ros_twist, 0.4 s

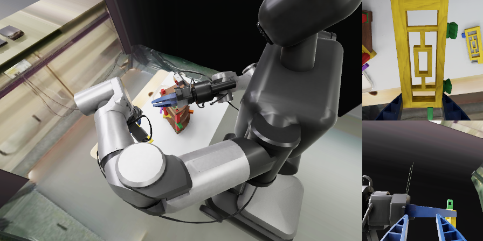R 387 129 363, 75 66 -7, 12 -23 -97, 30. L 439 234 293, 7 -17 -98, 28 95 -14, 40. Camera 104 436 910, 24 -45 -86, -88 -47 0

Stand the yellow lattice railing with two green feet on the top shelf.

right_twist: {linear: {x: 0.000, y: 0.000, z: 0.000}, angular: {x: 0.00, y: 0.00, z: 0.00}}
right_gripper: {position: 0.030}
left_twist: {linear: {x: 0.045, y: -0.100, z: 0.102}, angular: {x: -0.04, y: -0.13, z: -0.40}}
left_gripper: {position: 0.000}
